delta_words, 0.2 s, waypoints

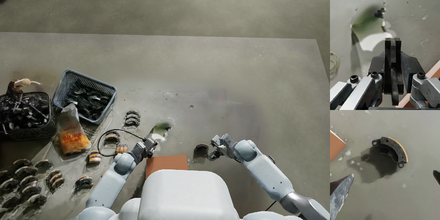R 241 1342 434, -36 88 31, 69 2 73, 101. L -67 1337 458, 41 73 55, 76 6 -65, 19. Camera 1442, -1 89 45, 100 1 0

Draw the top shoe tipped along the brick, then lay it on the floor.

R right 4 down 6 away 18 tipnear 1 ccw 6 tipright 3 close 1 L right 18 down 4 away 33 tipaway 3 ccw 14 tipright 5 close 19
